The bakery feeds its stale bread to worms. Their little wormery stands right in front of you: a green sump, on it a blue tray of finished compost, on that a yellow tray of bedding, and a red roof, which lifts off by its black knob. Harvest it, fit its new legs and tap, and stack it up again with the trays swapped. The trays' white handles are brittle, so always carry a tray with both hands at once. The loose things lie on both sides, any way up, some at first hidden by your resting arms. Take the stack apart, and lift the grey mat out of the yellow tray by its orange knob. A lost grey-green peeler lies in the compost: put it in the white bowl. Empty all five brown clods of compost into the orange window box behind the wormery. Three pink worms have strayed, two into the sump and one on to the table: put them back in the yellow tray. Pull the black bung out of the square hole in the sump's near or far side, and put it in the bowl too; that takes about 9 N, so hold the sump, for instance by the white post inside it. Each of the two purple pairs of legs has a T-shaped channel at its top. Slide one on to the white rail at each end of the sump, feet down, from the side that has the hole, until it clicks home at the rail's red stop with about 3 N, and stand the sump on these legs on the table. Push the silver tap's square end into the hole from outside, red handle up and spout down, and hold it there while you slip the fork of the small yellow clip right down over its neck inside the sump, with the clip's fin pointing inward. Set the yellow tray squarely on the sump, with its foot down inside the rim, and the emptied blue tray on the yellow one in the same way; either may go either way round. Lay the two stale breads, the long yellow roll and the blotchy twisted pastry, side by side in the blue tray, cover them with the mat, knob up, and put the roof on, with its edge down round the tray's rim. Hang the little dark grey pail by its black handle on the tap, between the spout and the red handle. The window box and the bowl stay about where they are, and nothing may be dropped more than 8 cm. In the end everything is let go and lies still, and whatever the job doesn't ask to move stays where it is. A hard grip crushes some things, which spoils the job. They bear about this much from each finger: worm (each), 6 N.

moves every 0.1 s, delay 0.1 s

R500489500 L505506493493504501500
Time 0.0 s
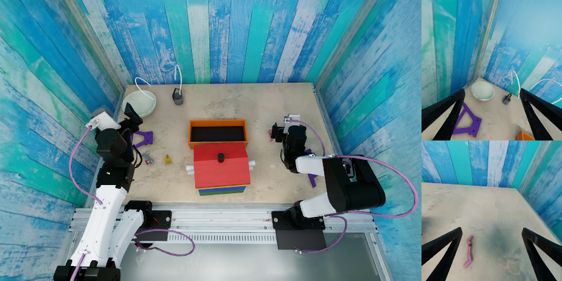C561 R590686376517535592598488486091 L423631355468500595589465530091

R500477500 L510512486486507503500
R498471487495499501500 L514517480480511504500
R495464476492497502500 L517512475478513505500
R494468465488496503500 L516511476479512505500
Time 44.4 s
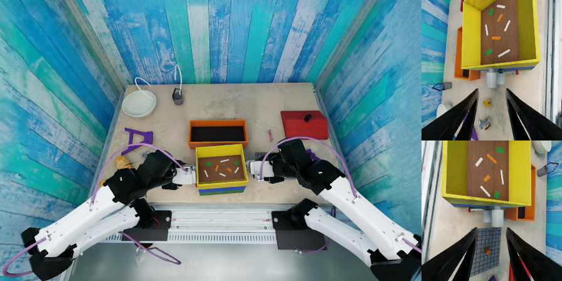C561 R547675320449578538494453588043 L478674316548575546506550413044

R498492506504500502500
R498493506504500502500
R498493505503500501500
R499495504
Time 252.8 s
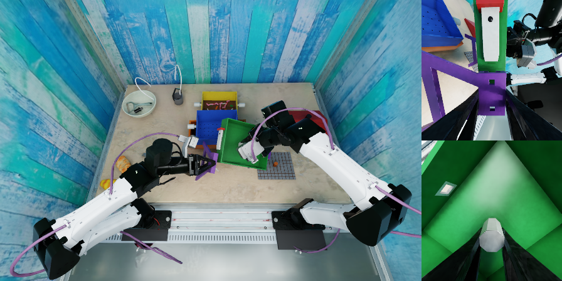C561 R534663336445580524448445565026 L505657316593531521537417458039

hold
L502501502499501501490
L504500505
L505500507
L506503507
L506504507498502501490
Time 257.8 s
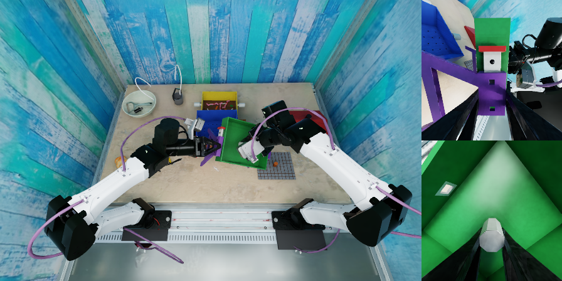C561 R534662337445580525449444565026 L510653330593531520537417459040

R499506493498497499490 L499490514503496498500
R499507492498497499490 L499489515504496498500
R500507492497496498490 L499489515504496499500
R500507491497496498490 L499488516504496499500
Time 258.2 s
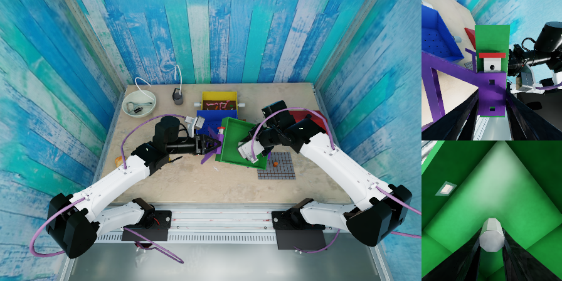C561 R534662337445579525449444565026 L510652332593531521537417458040

R500507491497496498490 L499488516504496499500
R500508490497496498490 L499488516504496498500
R499508489497495498490 L499486518504496498500
R499508488497494498490 L499485519505495498500
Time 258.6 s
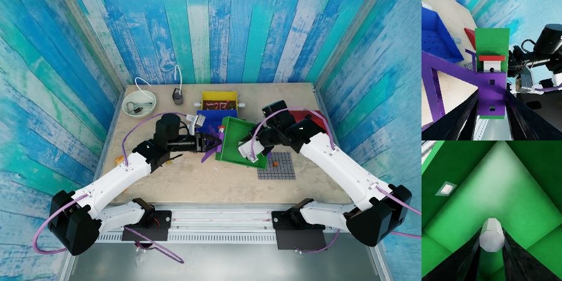C561 R534662338445579526450444566026 L511651333593531519536417459040

R498508487496494498490 L499484520505495498500
R498509485496493498490 L498485517505495499500
R499509486496494498490 L498488514505495499500
R501509488496495497490 L498491510504496499500
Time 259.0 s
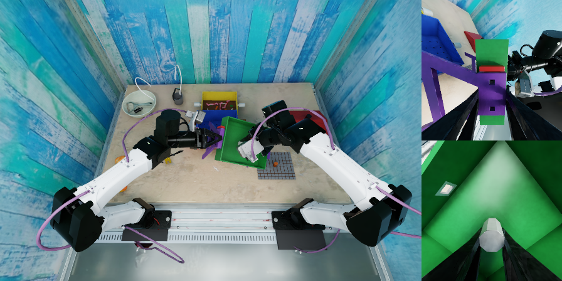C561 R534662337444579525450443565026 L511649336593530520536417458040

R501509489497496497490 L498492509504496499500
R501508490497496497490 L498492509503495499500
R501508491497496497490 L498492510503495499500
R501507492497496498490 L498491510504495499500
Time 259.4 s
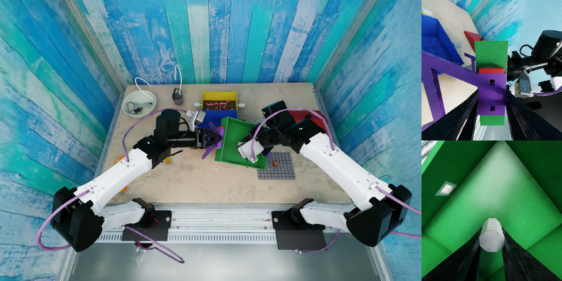C561 R534662337444579525449443565026 L511650336593530520536417458040

R501507492497497498490 L498492510504495499500
R502504497499499498490 L499497504502497499500
R502500502501501499490 L500502498500499500500
R502500502 L500502499
R502500502 L500502499
R502500501 L500502499500499500518
R502500501 L500502499500499500518
R502499503 L500502499500499500511
R500496504 L499503500
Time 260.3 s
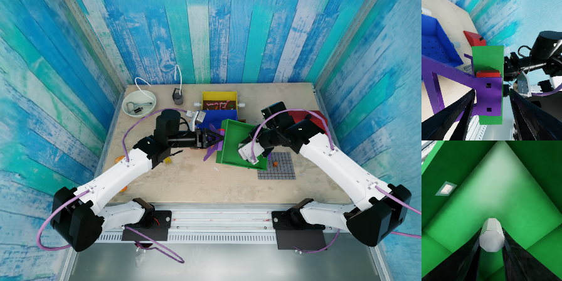C561 R534664336445580524447445565026 L511649336593530519536417458057

R500496504 L499503500
R500496504 L499502500
R500496504 L494501498
R500496503 L488499497
R500496503 L480496494
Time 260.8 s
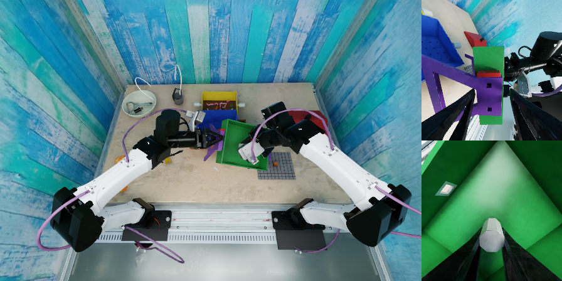C561 R534664336446580524447445565026 L510649336593530521536417457057

R499496504 L474495492
R497493507502502502490 L473500487496502502500
R497492509504502502490 L473508481492505504500
R493490497502502501490 L473525481485502510500
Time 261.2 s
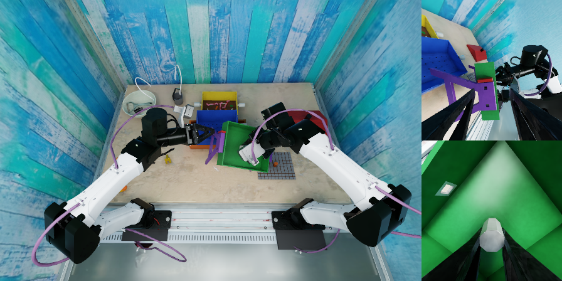C561 R535665335447582522446448566026 L501642339592524531537420452057

R490487484500502499490 L472536482481497514500
R487479473496501496490 L472541483478494517500
R490472467492502493490 L470541485478491518500
R495474476493504493490 L475535487480492516500
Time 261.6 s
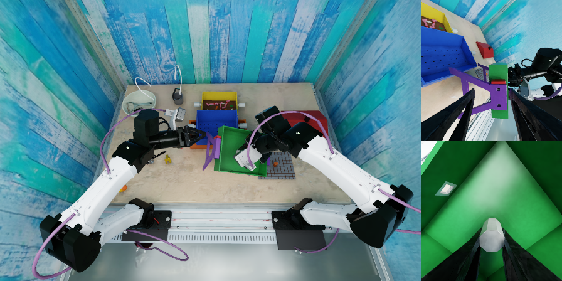C561 R530661327449584518441451564026 L493647338586536535548420463057

R494483475489505488490 L473536487480491516500
R492496471485505483490 L471537487479489517500
R494503477485505483490 L474532487481491514500
R494520490485505483490 L474532486481491514500
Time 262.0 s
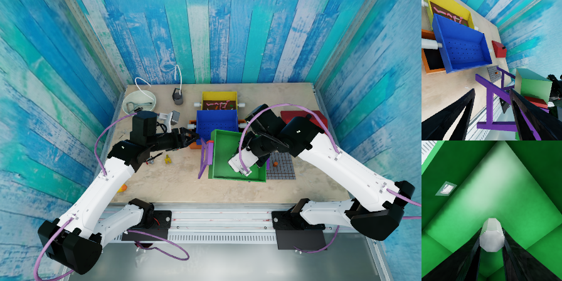C561 R524653317455589509436461566026 L486654339576550542562424478057

R497534503485505482490 L473532486481491514500
R495538509487504483490 L475531485482491514500
R492540513487503484490 L474531485481491514500
R491538514488502486490 L474532484481490514500
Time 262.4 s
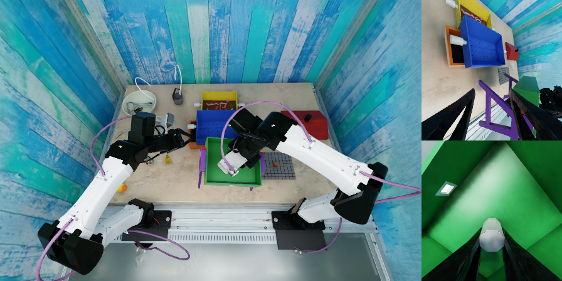C561 R521664318469595497432480571026 L480659340565561545571430491057

R490534515488501487490 L473531484480490514500
R485532513488500488490 L470536484478488515500
R480528511487499489490 L465539485476485517500
R487523506490499492490 L462543484474482518500
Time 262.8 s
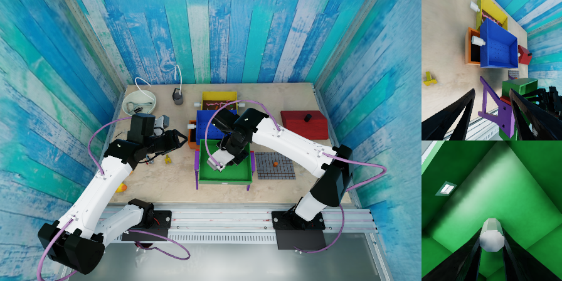C561 R514673325477597490431491572026 L473664341551571548579439505057

R498521499491500493490 L460543483473481519500
R507519492492500494490 L459542482474481519484
R508519491493500495490 L459541481474480519484
R508522491493500495490 L458541479474480519491
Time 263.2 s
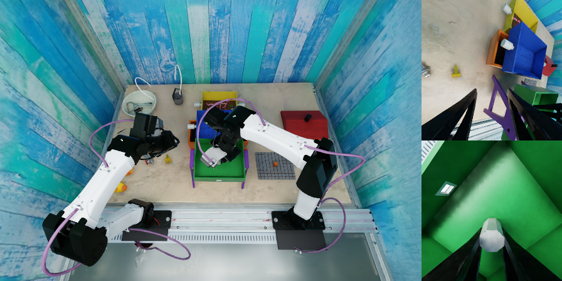C561 R511677326479597488431494572026 L463673343530584546585455527042

R508523492493500495490 L458540479474480519500
R506520493494500496490 L457538478474479519500
R505519494495500497490 L457537477474479519500
R505516494494500496490 L458535476474479519500
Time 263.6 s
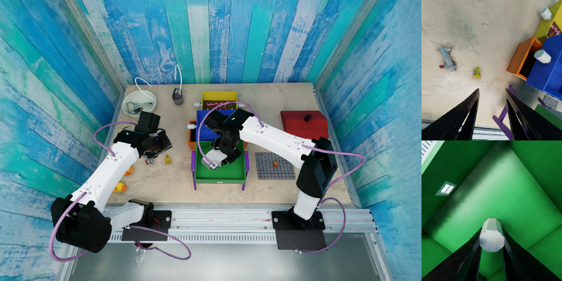C561 R512680326480597487431495572026 L453681344510591539584471546042

R506513493494500496490 L458534475475479519500
R506511493494500496490 L468525474478485514500
R506511493494500496490 L471523473479486513500
R506511493494500496490 L474521473480487512500
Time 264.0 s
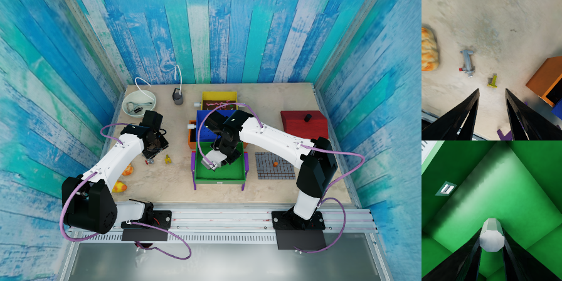C561 R512681326480597488431495572026 L444689346489595529577489563042

R507511493494500496490 L475523472479487512500
R507511493494500496490 L479519471480489510500
R506509495495500496490 L483517472482492507500
R505507496496500497490 L486515472484495505500
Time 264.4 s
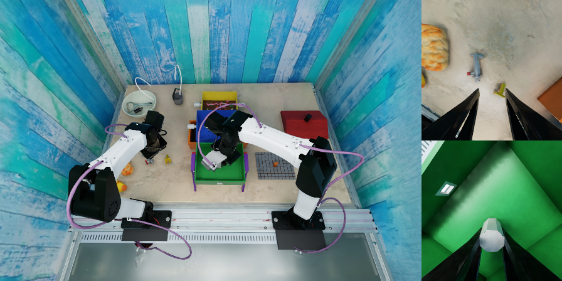C561 R512682325481597485430497572026 L439694346480595522571499571042

R504504497497500498490 L488516473485497504500
R504503497498500498490 L489517472485498503500
R503503496 L491518471484498503500
R503502497 L491521470484498502500
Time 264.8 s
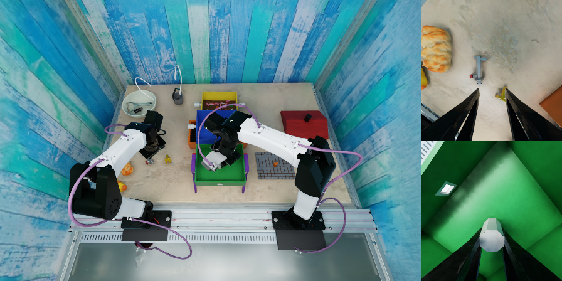C561 R512683325481597484430498572026 L437694347478595522569499572042

R503502498 L492523470484499502500
R503502498 L492523469484499502500
R503502498 L494520470484500502500
R502502499 L495518470484500502500
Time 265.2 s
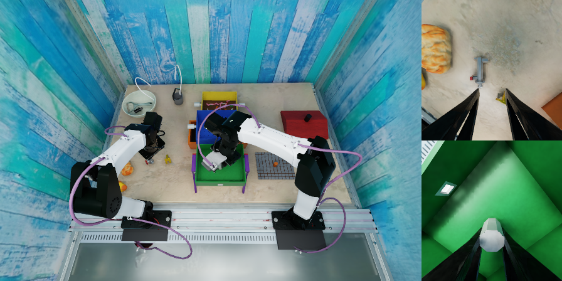C561 R512683324482597483430499572026 L436696347478595522568499573042

L495516470484500502500
L495516469483500502500
L495516468483500502500
L495516468483500502500
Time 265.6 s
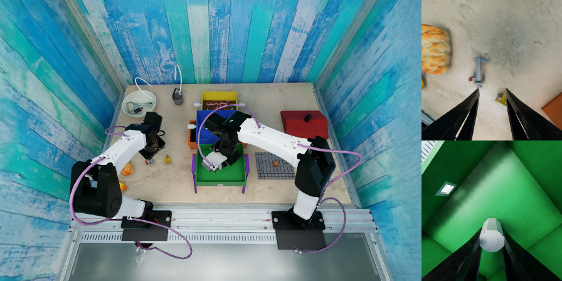C561 R512683324482597483430499572026 L436697347478595522568499573042

L495514469484500502500
L496509473487500502500
L497505476489501501500
L497502480491501501500
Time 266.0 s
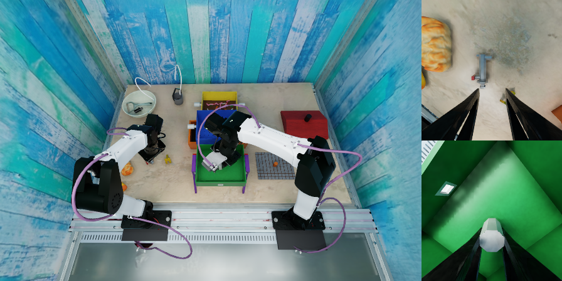C561 R512683324482597483430499572026 L436700344477596515568505573042

L498501484492501501500
L499500488494500500500
L500500492496500500500
L500499497
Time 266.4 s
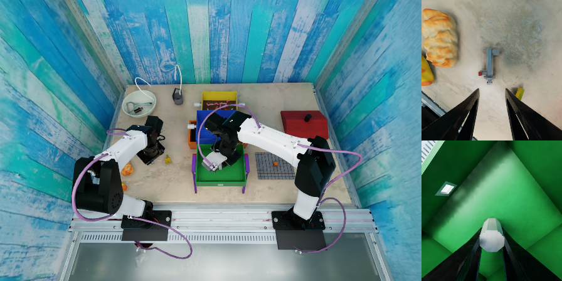C561 R512683324482597483430499572026 L435700340476597510568510572042

hold
L501499502
L501499503
L501499503
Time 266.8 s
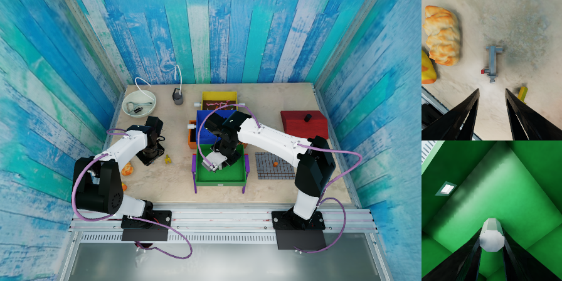C561 R512683324482597483430499572026 L435700339476597508568511572042

L501499503
L502499503
L502499503
L502499503
L501499503
L501499503
L501499503
R501501500500500499527 L501499503
R501501499500500499527 L501499502
R501501500500500499523
R501500502
R500499503
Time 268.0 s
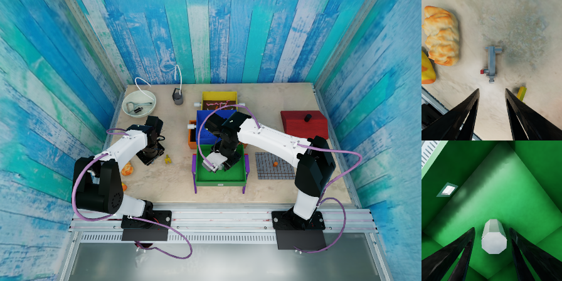C561 R513684323482597482430501572051 L435700339476597508568511572042

R500499502
R501496503 L497512502
R501492504 L493524503502500500500
R501488505 L491531503
R500485506 L491533500
R502480507 L495523502
R505478507 L497516504503502500500
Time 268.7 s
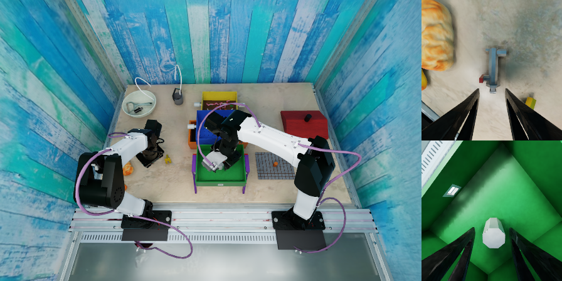C561 R513680323483597482430501572051 L432708340476597508568511573042

R506478507 L498511502
R506484506 L498510499
R505487505 L498509497
R505488505 L498508496
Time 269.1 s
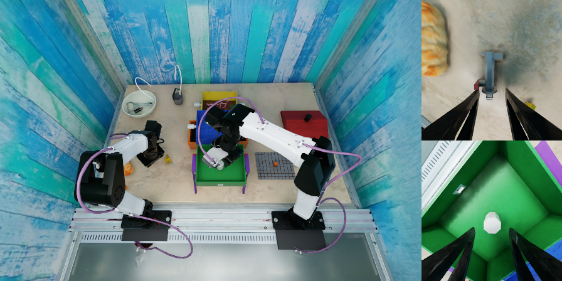C561 R514676324483597482430501572051 L432709341476597510569509572042

R504487506 L498508495
R504487506 L498507494
R504487506 L499506495
R504487506 L499503498
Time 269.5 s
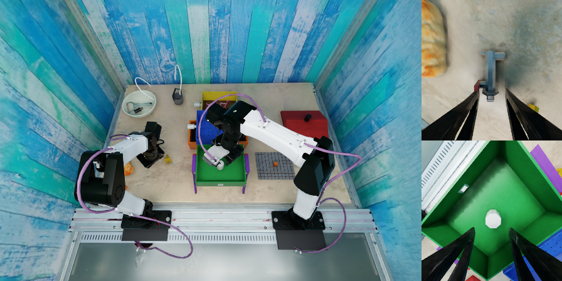C561 R514673325483597482430501572051 L432711340476597510569510572042

R504489506
R503492505
R503495504
R502496504
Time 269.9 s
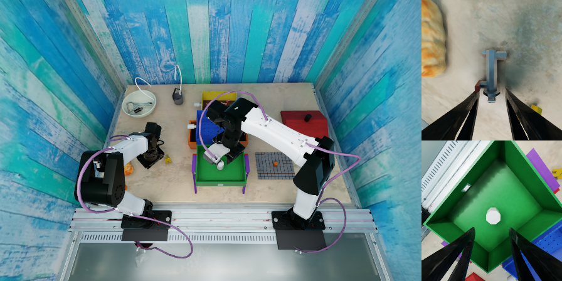C561 R515671325483597482430501572051 L432711340476597510569510572042

R501496505
R501496505
R501497505
R501498503
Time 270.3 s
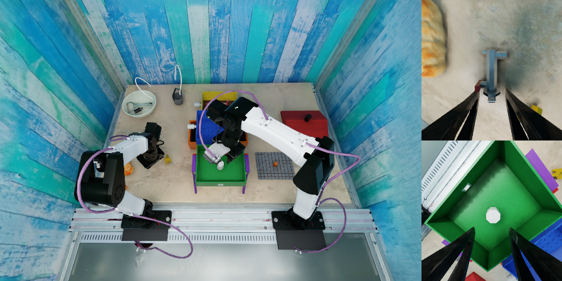C561 R515670326482597482430501572051 L432711340476597510569510572042

R501499502
hold
L500500500500500500460
L500500500500500500460
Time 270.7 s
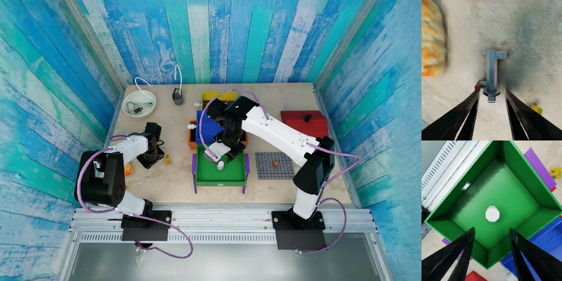C561 R515670326483597483430500572051 L432711340476597510569510572023

L500500500500500500478
L500500500500500500477
L500500500500500500477
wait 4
R502494491506496503500 L500497500
R504488481512492505500 L500494500
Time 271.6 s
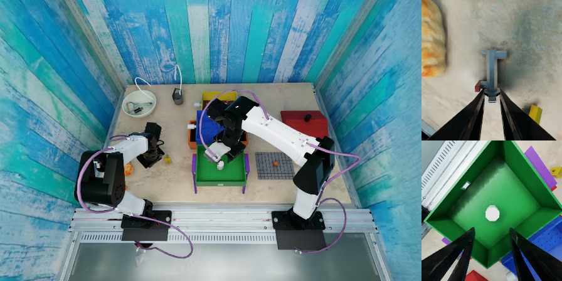C561 R515670326483597483430500571051 L432711340476597510569510572024

R506482473518488507500 L500482500
R502472469523485511500 L500470500
R499469472525485513500 L506464501505506499490
R499473475525486513500 L511461503511512497490
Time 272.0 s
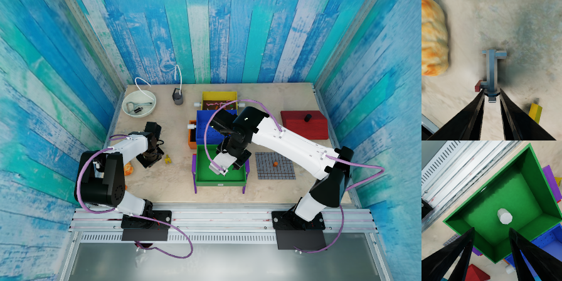C561 R519664315481598495421488561051 L432708340476597511569509572024

R499477477525487512500 L517464502512519495490
R498478478525487512500 L520469499511523495490
R498476479525487513500 L523475497509526495490
R498475479525487514500 L525476498509527495490
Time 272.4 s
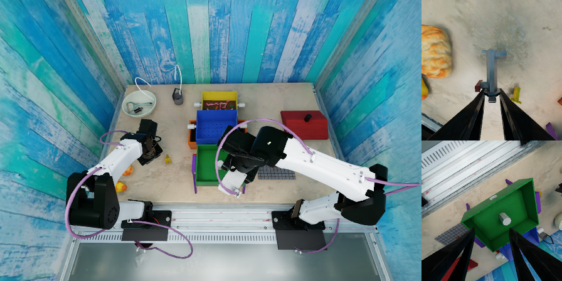C561 R522659305474596511414471543051 L436698341484595527581497559024

R498474479525488514490 L525474500510527496490
R498474479525488514490 L526473501510528496490
R497473479525489514494 L526473501511528496490
R498473480525490515500 L526473501511528496490
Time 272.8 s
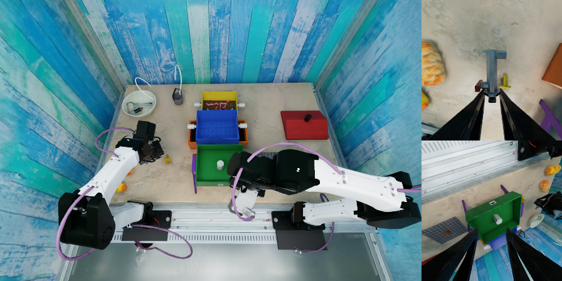C561 R524653294463589525411458518042 L441691342495592539592490537024

R496475483524491516500 L527473501512528497490
R495478486523493516500 L528472501513529497490
R490486496516498515500 L528471501514529497490
R486492504509502513500 L527470501514529497490
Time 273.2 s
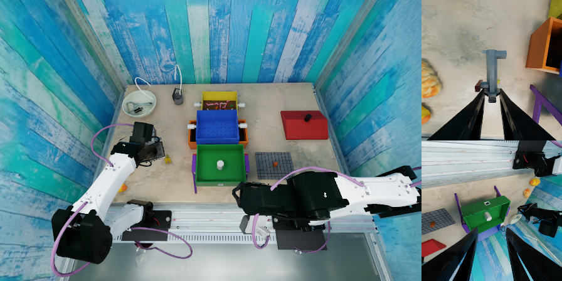C561 R525649286452580536413452493042 L447685341507588547598486512024

R484496509504505512500 L527469499515529497490
R483497508502504512500 L527468497516529498490
R485496507501503511500 L528470493517529498490
R487494506501503510500 L528474489517530498490
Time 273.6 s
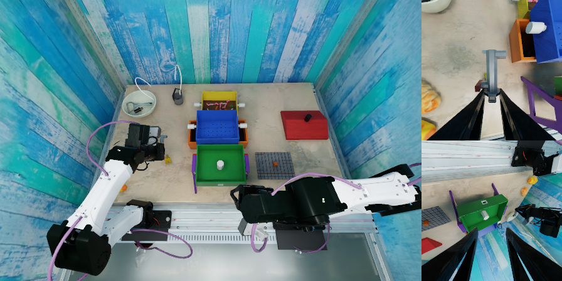C561 R523651288452578539414450493042 L452679340520582553598485486024

R489492504501502510500 L530479488516530498490
R490492502501501509500 L531481489516530498490
R490493502501502509500 L532481491516529497490
R491493502501502509500 L530481494515526497490
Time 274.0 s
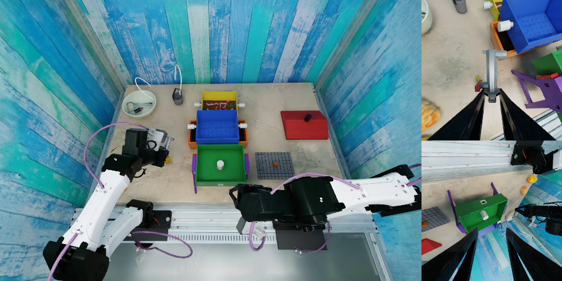C561 R522651288451578540414449494042 L458677336533578554591488461024

R492492502501502509500 L528479497515523496490
R493492501500501508500 L522479501514517496490
R494492501500501506500 L520480502513514496490
R496496500500500503500 L519480502513513496490
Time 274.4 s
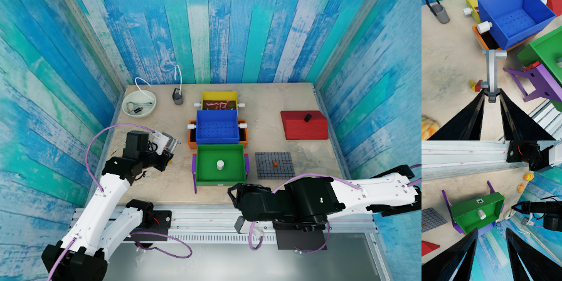C561 R521649288447574541418444494042 L462677334541575552584491447024

R498499500 L520479501513514496490
L519479501513514495490
L520479501513514495490
L518480501512512495490
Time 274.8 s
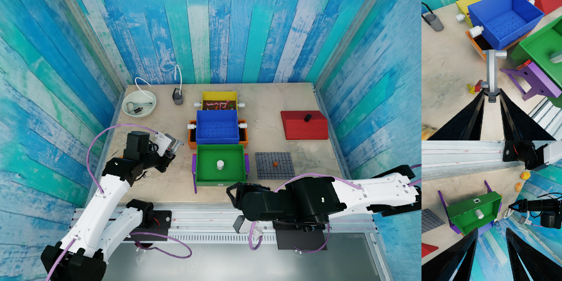C561 R520648289446573541418443494042 L464676333545573551579493440024

L515481502511509495490
L513481503510507495490
L511482503510506495490
L511482503509505495490
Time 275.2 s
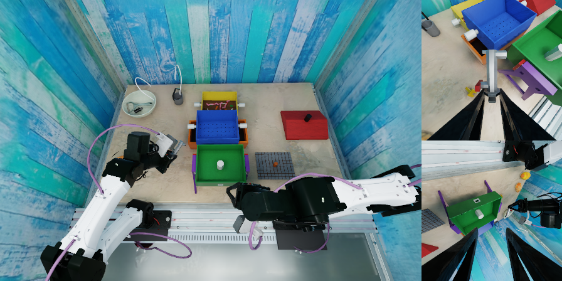C561 R520648289446573541418443494042 L466675333548572550576494435024

L511482503509505495490
L509484503507504496490
L506489503505502497490
L503493502503501499490
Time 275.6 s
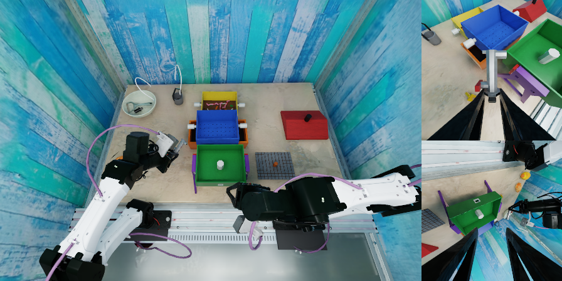C561 R520648289446573541418443494042 L468672333553567553573495432024

L501495502
L500497501
L499498501
hold
